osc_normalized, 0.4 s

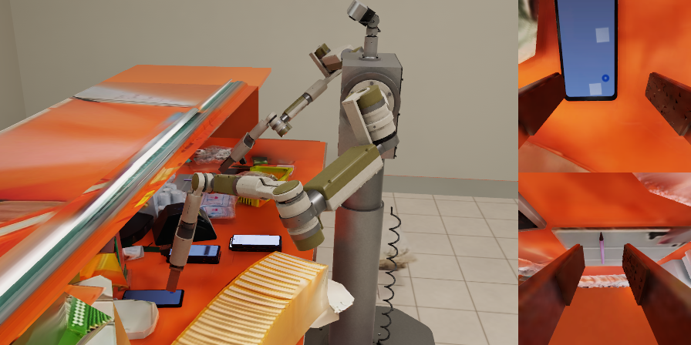R 547 -464 79, 66 0 -75, -1 100 0, 39. L 521 404 56, 26 4 -96, 14 -99 0, 84. Camera 98 1766 884, 12 -93 -34, -99 -13 0

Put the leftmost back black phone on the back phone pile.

[0.000, 0.000, 0.000, 0.000, 0.000, 0.000, 0.07, 0.056, 0.134, -0.128, 0.001, -0.012, 0.013, -1.00]
